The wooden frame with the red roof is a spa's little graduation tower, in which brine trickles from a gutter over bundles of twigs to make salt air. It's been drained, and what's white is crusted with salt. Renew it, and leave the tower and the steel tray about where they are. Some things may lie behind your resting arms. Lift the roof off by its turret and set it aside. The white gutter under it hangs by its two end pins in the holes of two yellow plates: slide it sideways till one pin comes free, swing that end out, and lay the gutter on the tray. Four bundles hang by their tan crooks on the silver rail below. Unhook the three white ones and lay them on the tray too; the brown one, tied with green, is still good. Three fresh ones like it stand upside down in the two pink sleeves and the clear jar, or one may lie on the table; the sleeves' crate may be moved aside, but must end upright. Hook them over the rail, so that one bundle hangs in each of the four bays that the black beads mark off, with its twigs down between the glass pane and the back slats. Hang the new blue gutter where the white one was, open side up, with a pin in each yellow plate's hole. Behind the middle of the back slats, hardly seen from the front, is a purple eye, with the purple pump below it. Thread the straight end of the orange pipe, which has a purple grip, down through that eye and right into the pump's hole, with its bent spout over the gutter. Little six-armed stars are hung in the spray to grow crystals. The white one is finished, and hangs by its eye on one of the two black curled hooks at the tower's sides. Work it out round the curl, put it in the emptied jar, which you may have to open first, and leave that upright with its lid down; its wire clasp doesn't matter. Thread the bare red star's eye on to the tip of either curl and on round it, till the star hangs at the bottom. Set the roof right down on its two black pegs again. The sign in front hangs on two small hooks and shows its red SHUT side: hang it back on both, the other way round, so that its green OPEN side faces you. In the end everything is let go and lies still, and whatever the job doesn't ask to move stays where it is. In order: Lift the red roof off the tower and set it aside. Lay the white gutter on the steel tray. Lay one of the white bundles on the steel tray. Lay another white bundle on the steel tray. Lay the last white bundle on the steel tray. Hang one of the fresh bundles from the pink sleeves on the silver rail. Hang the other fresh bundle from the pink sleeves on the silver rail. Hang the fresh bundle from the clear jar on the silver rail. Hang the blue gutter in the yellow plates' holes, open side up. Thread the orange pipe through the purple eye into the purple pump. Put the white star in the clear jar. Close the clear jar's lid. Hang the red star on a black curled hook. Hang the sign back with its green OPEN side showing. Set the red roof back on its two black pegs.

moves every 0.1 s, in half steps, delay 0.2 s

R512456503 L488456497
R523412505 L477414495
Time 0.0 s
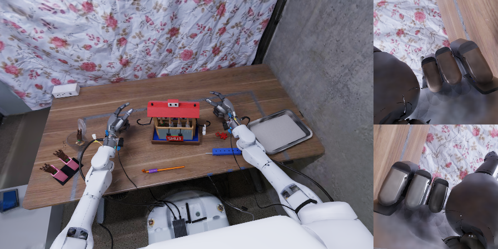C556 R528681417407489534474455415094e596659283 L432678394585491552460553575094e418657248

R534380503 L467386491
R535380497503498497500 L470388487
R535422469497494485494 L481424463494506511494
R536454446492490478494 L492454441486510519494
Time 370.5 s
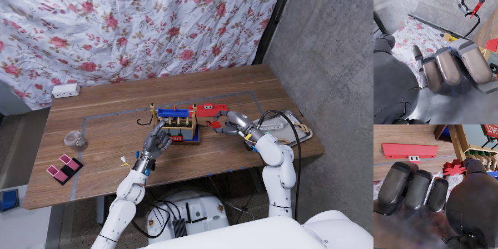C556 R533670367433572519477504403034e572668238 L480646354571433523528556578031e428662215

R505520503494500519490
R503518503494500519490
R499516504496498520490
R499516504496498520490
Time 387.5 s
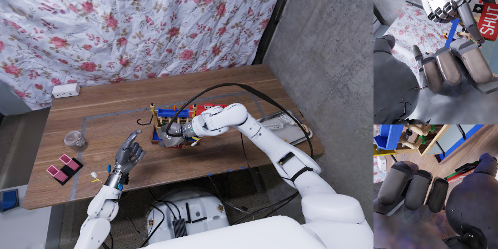C556 R486678356498586551600505496080e592643309 L454651343572439532516560578031e419652201

R507434516487510505490
R504434517487510503490 L516504503
R504430509481508504490 L531506507
R504436511485508505490 L533506507
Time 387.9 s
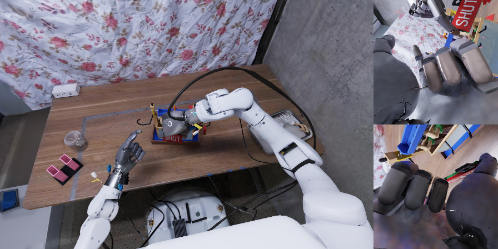C556 R487665355497592538599508490080e592637314 L455651343573439532515560578031e420652201

R497444512487510503490 L533504509
R489450506485508503490e504458528 L531504509
R487454505487506503490e507454526 L529504508
R494472507494504501490 L517504506
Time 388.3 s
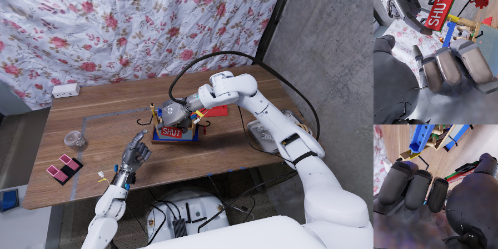C556 R486653355495596526598510484080e591631319 L461652344573439532516560578031e422654202

R493480505494504501490 L515504505
R490482500491504502490 L515504505
R488480499493504503490e505472513 L515502505
R490484500e510470512 L511502504
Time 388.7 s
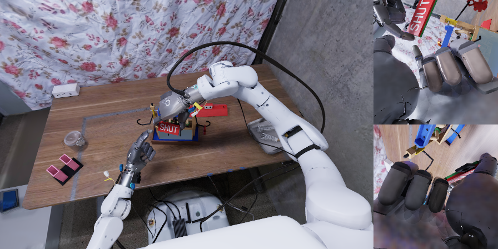C556 R484648355494598520597510480080e592626322 L465653345573439532516560578031e424656203

R495486503498502500490 L509502506
R492486498496502501490 L509502506
R492486500494502501490 L509502504
R492486500e502478509 L511502504
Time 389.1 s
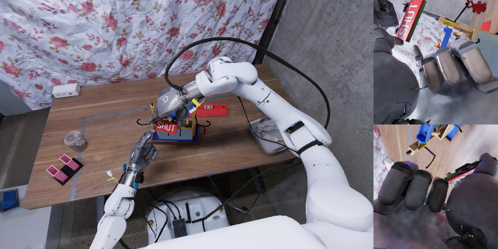C556 R482645355493598517597511478080e592622324 L467654345573439532516560578031e425657204

R495492503e505480507 L507502504
R499496504
hold
hold
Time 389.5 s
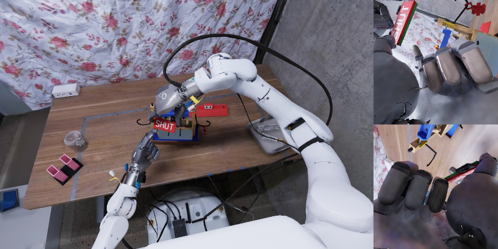C556 R481644355493599515597510478080e592620325 L469654346573439532516560578031e426657204

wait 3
L520486512498498502500
L540470523496496501500
L549458521
L545458518
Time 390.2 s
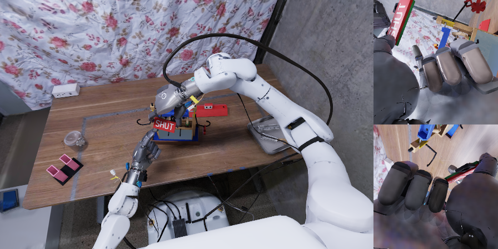C556 R481643355493599515597510478080e592620325 L472652348572441535513562577031e427658205

L527476510
L512488503
hold
hold
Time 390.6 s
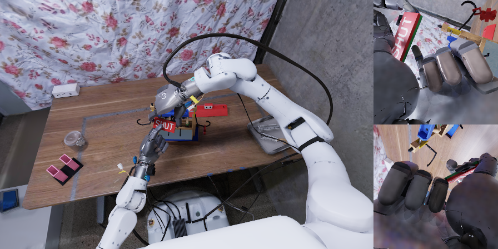C556 R481643355493599515597510478080e592620325 L477647351572440535514562578031e429660208

hold
L500500498500500500468
L500500498500500500468
hold
hold
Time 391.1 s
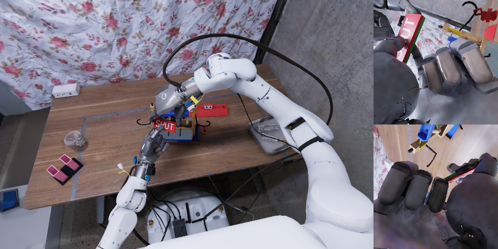C556 R481644355494599515597510477080e592620325 L477647351572440534514561578007e429660208

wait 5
R500500500500500502509
hold
hold
hold
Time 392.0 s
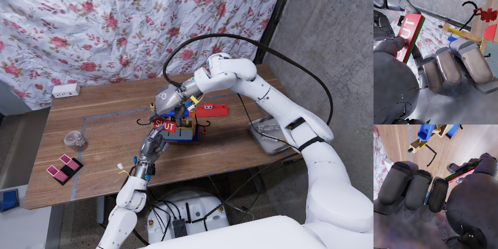C556 R482644355493599515597510477080e592620325 L477647351572440534514561578007e429660208

hold
R500498500500500500515
R500500500500500500515
R500500500500500500506
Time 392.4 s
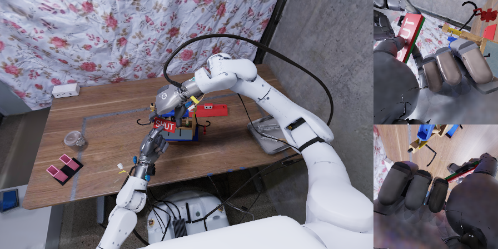C556 R481644355493599515597511477084e593620325 L477647351572440534514561578007e429660208

R502504500 L498494502
R504506501 L498494502
R504506501 L498494502
R505480497 L498496502
R506454493 L498496502
R508434493501500496500 L500496502
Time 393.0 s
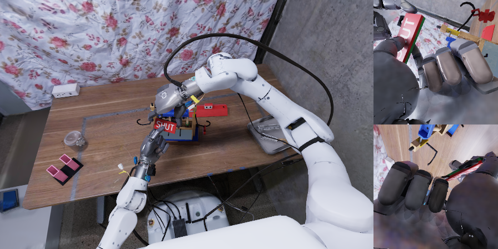C556 R481642354492599514597511478090e593618326 L478648350572440535514562577007e429660208

R507428495e504436521 L500496502
R504454501e511444515 L498496502
R511464506493498486500 L498496502
R513462505479494473500 L498496502
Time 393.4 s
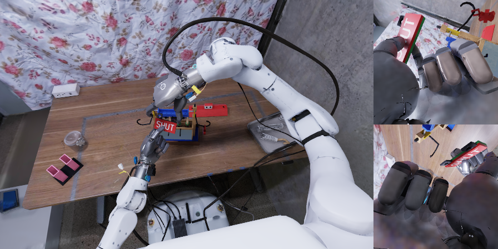C556 R482629353492599514597511478090e591610329 L478648351572440535514562577007e429660207

R507456516477504475500e459410530 L492496480501506515496
R502464517478516479500e478418518 L484498460500510529496
R508482518480524479500 L478498452501510535496
R508488512479526483500 L480498453503508535496
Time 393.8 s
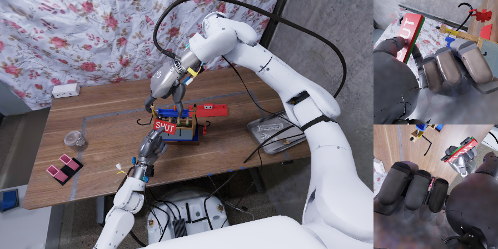C556 R483621353507600495597492475090e587597333 L476647347579447532511563577007e424656206

R505494507479528485500e502458502 L483494466507504536496
R505498507479528485500e506454499 L487490477508500537496
R508504512481530486500 L488484487511496533496
R506506510481530486500 L491482492514494532496
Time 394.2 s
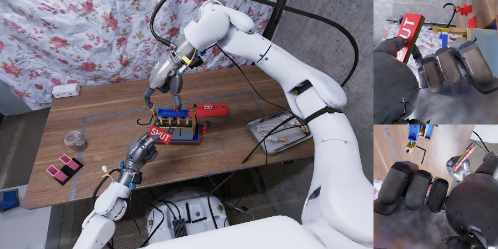C556 R483619354513596477589478460090e585590334 L473647340591468528497561579006e414647201

R505508505479528485500 L495486497516492532496
R501510504478528487500e502462498 L496486499516490532496
R501512504480528488500e505456497 L498488502516490530496
R508516512483530484500 L498490500516490530496
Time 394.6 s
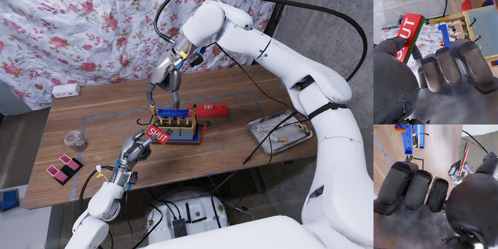C556 R482619354513590458578465448090e585585334 L471644340594488531478550584006e410643200

R505518507481530486500 L498496500514488528496
R502520502479530485500 L498498500514488528496
R500522500479528485500e490470500 L500500500514490528496
R500522500479526485500e488464499 L500502500514490528496
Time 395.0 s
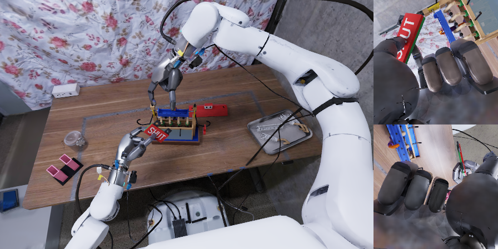C556 R483622356510582444561450438090e584580334 L470643340592505539461533586006e410642199

R505526507481528482500 L500506500514490530496
R501528504479528483500 L500508498514488530496
R498530500479528483500 L498510500516488528496
R498530500479528483500e475482501 L500512498514490528496
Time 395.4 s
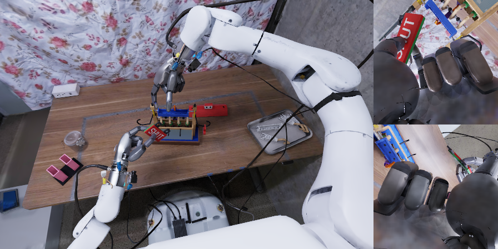C556 R482625356505572430543436437090e581576334 L470644340585520548449513585006e409642199

R497530495477526483500e473478500 L498516502514490528496
R501534504480526479500 L497514503514488530496
R500538502479526481500 L499518506514488530496
R497538497479526481500 L499516506514490528496
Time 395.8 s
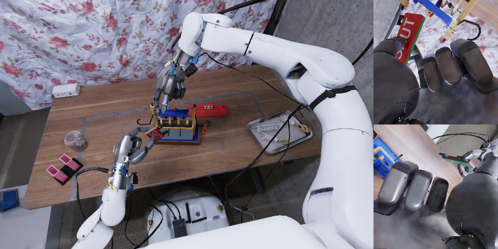C556 R480631355497560420523422442090e576574334 L469647340575532558442491581006e410643200

R497540495479524481500e463496502 L499512504509494514496
R497540493479520483500e463496500 L499504504
R503532503487516485500
R502524502490512490500
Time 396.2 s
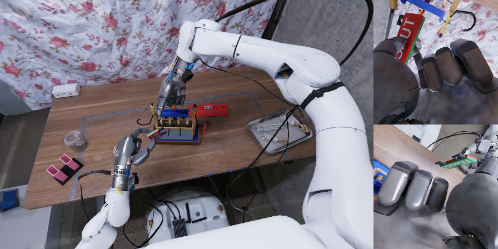C556 R479638354489548413505413452090e570574335 L469649341568536563440479577006e410644201

R498520498491508492500
R501520496491508492500
R501522494491508492500e484494499
R501520494493506494500e484492499
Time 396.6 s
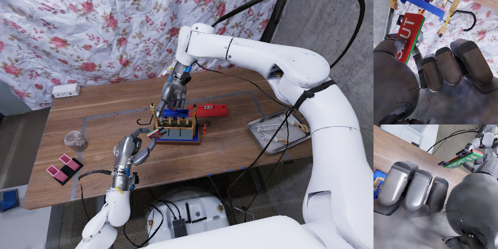C556 R478641355486544411497410456090e566574335 L469649341568536564440479577006e410644201

R505520503495506493500
R503514503495506493500
R502510498497502495500
R503506497
